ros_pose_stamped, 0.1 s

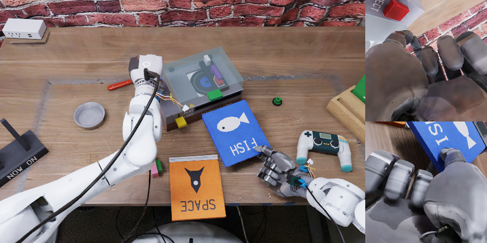R 458 -197 62, 60 80 -2, 2 1 100, 9, tips -55 -155 230, -53 -170 230, -28 -144 134, -8 -148 132, 10 -153 129. L 663 91 142, 42 8 -90, 83 37 42, 0, tips -58 162 212, -60 168 213, -32 146 134, -10 144 129, 6 152 117. Camera 40 13 880, 53 1 -85, 1 -100 0
right_pose: {position: {x: 0.4579, y: -0.1970, z: 0.0617}, orientation: {x: 0.229, y: 0.677, z: 0.665, w: 0.217}}
right_gripper: {position: 0.0092}
right_thumb: {thumb_x: -0.0546, thumb_y: -0.1547, thumb_z: 0.2304}
right_index: {index_x: -0.0528, index_y: -0.1700, index_z: 0.2301}
right_middle: {middle_x: -0.0284, middle_y: -0.1445, middle_z: 0.1337}
right_ring: {ring_x: -0.0082, ring_y: -0.1481, ring_z: 0.1324}
right_little: {little_x: 0.0103, little_y: -0.1531, little_z: 0.1294}
left_pose: {position: {x: 0.6627, y: 0.0914, z: 0.1418}, orientation: {x: 0.540, y: 0.812, z: 0.155, w: 0.157}}
left_gripper: {position: 0.0000}
left_thumb: {thumb_x: -0.0584, thumb_y: 0.1625, thumb_z: 0.2120}
left_index: {index_x: -0.0602, index_y: 0.1677, index_z: 0.2131}
left_middle: {middle_x: -0.0324, middle_y: 0.1456, middle_z: 0.1344}
left_ring: {ring_x: -0.0101, ring_y: 0.1437, ring_z: 0.1291}
left_little: {little_x: 0.0058, little_y: 0.1515, little_z: 0.1171}

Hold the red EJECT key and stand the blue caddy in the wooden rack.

right_pose: {position: {x: 0.4672, y: -0.1957, z: 0.0606}, orientation: {x: 0.228, y: 0.678, z: 0.666, w: 0.214}}
right_gripper: {position: 0.0000}
right_thumb: {thumb_x: -0.0550, thumb_y: -0.1540, thumb_z: 0.2307}
right_index: {index_x: -0.0531, index_y: -0.1708, index_z: 0.2304}
left_pose: {position: {x: 0.6627, y: 0.0914, z: 0.1418}, orientation: {x: 0.541, y: 0.812, z: 0.155, w: 0.157}}
left_thumb: {thumb_x: -0.0584, thumb_y: 0.1624, thumb_z: 0.2120}
left_index: {index_x: -0.0600, index_y: 0.1670, index_z: 0.2128}
left_ring: {ring_x: -0.0101, ring_y: 0.1437, ring_z: 0.1290}
